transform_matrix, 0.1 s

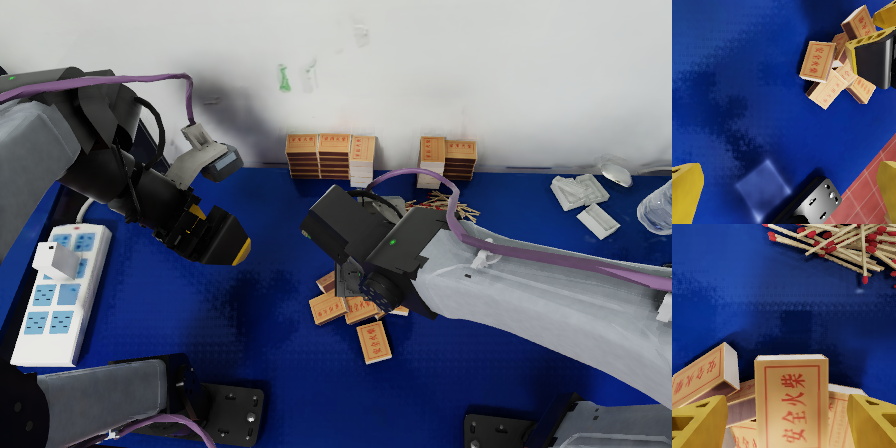R 200 -7 55, 35 8 -93, 11 -99 -5, 61. L 196 189 149, 0 -50 -86, -49 -76 44, 92. Camera -12 -13 619, 45 11 -89, 11 -99 -7
right matrix: 0.931 0.108 0.350 0.200 0.084 -0.993 0.083 -0.007 0.356 -0.048 -0.933 0.055; gripper: 0.061
left matrix: 0.874 -0.485 -0.001 0.196 -0.420 -0.755 -0.504 0.189 0.244 0.441 -0.864 0.149; gripper: 0.092

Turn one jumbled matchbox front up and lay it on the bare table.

right matrix: 0.935 0.116 0.335 0.202 0.096 -0.993 0.076 -0.009 0.341 -0.039 -0.939 0.053; gripper: 0.040
left matrix: 0.874 -0.485 -0.001 0.196 -0.420 -0.755 -0.504 0.189 0.244 0.441 -0.864 0.150
